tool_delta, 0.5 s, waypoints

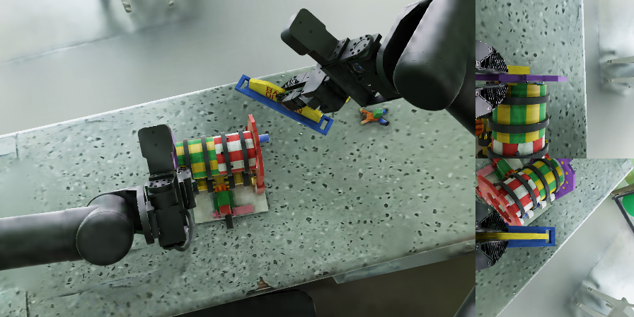R 89 747 371, -45 86 26, 49 -1 87, 8. L -126 860 249, -8 86 50, 98 -2 19, 12. Camera 1018, 0 95 31, 100 0 0

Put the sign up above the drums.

R554400546530500446492 L500500500500500500500
